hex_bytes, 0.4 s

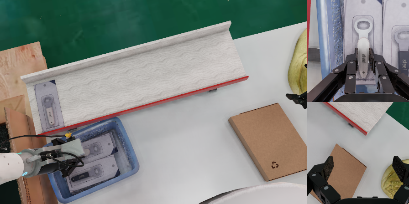R 380 906 320, -44 85 31, 58 0 82, 97. L -236 1147 158, 36 91 22, 35 9 -93, 20. Camera 1201, 0 96 28, 100 0 0

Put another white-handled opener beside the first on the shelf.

8008008008008008000008D27E063E7F27FF805FFF
